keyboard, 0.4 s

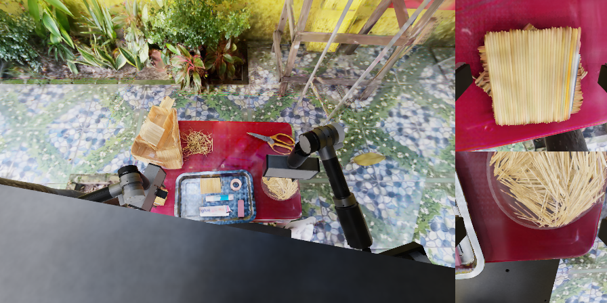R 189 748 227, 1 100 0, 100 -1 -7, 82. L -273 851 188, -1 100 0, -30 0 -95, 78. Base. Head 10 66. Camera 880, 0 91 41, 100 0 0

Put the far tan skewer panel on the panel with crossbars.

R> a1 r2 w2 i1 x1 L> d21 r66 w31 i1 z4
